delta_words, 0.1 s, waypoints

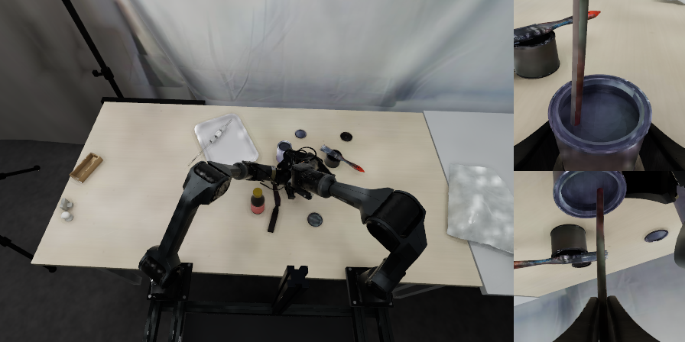R 193 780 513, 36 64 68, -82 -12 55, 6. L 181 904 506, 94 33 9, 9 -1 -100, 57. Camera 931, 0 86 52, 100 0 0

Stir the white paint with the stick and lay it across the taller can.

R left 6 down 4 near 4 tipnear 3 ccw 1 tipleft 3 close 6 L right 1 cw 1 close 41
